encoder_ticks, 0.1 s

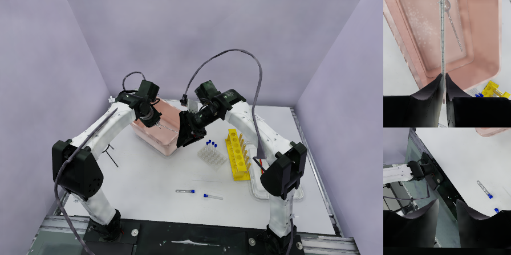R joints 39 115 119 -66 -40 18, 266 56 256, -12 73 -67, 46 -56 -69, 30. L joints -19 97 90 -51 -17 -60, 405 193 202, 57 12 -81, 62 -71 34, 5. Camera -130 -2 835, 63 4 -78, 7 -100 0
2489,3354,3403,1294,1594,2257,30,1837,3155,3077,1466,1858,1363,5

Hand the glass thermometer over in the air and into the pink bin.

2485,3357,3396,1275,1592,2244,30,1813,3435,3420,1224,1817,1203,0
